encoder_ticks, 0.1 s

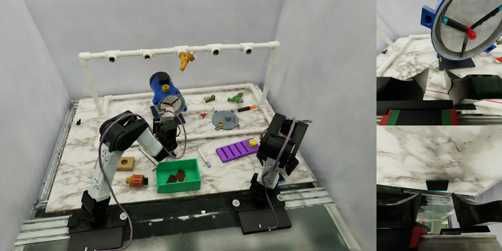R joints -40 75 36 -50 1 -53, 103 -427 39, 0 -1 -100, 22 -97 1, 84. L joints -50 123 54 63 -60 2, 415 54 92, 98 19 -4, 18 -97 -13, 44. Camera -425 22 886, 71 -9 -70, -12 -99 0
1588,2902,2454,1478,2056,1450,84,1482,3449,2658,2767,1362,2069,44

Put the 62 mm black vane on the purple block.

1588,2902,2454,1478,2056,1450,84,1536,3368,2583,2788,1431,2112,44
